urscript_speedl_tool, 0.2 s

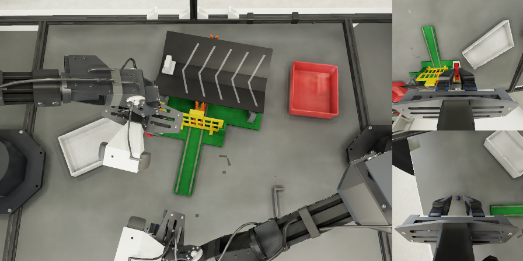R -107 727 -24, -56 82 13, 23 0 97, 35. L -105 668 216, -3 100 -1, -97 -3 23, 10. Camera 780, 0 95 30, 100 0 0

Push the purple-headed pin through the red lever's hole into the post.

speedl(in_tool([-0.008, 0.003, 0.006, 0.00, 0.00, 0.00]), a=5) # right
rq_move(114) # right
speedl(in_tool([-0.001, 0.002, 0.003, 0.00, 0.00, 0.00]), a=5) # left
rq_move(233) # left
